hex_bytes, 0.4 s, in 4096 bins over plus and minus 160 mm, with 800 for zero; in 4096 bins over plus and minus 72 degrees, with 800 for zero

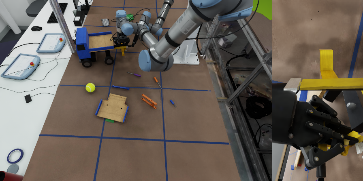R -29 879 1081, -40 42 -81, -10 86 49, 0. L -123 922 1102, -5 100 2, -98 -5 -18, 20. Camera 998, 0 82 57, 100 0 0

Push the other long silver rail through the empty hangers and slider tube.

76B8007A8800800800FFF80080080080080080088A
